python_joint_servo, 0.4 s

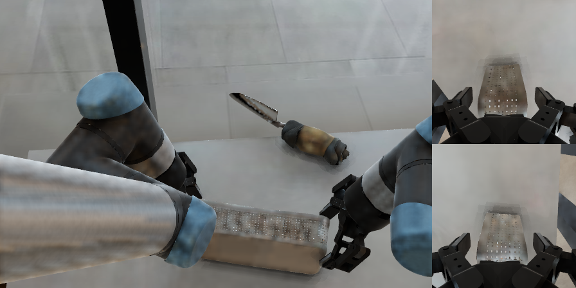R joints -203 -83 141 -143 -70 78, 395 -184 77, 5 35 -94, -98 21 2, 85. L joints -212 -70 126 -153 -109 -111, 443 38 81, -9 -33 -94, 98 -21 -2, 85. Camera 52 16 746, 64 -3 -77, -5 -100 0
right.servo_j([-3.546, -1.448, 2.462, -2.488, -1.226, 1.358])
right.gripper.move(0.085)
left.servo_j([-3.692, -1.217, 2.201, -2.662, -1.903, -1.938])
left.gripper.move(0.085)

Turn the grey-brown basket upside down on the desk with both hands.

right.servo_j([-3.546, -1.442, 2.463, -2.495, -1.223, 1.361])
left.servo_j([-3.694, -1.211, 2.203, -2.666, -1.902, -1.941])
